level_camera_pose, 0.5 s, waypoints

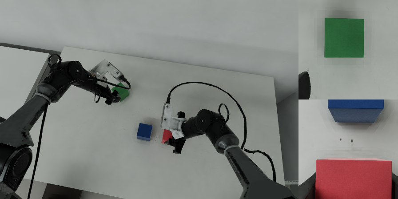R 77 699 170, -41 91 5, 19 3 98, 48. L -148 647 328, 33 93 19, 70 -10 -71, 87. Camera 749, 0 91 41, 100 0 0
R519675293459591505519503598048 L463662332533593519570490429087

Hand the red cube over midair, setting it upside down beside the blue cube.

R520674292459591505519503598006 L461659334529592525568498427089
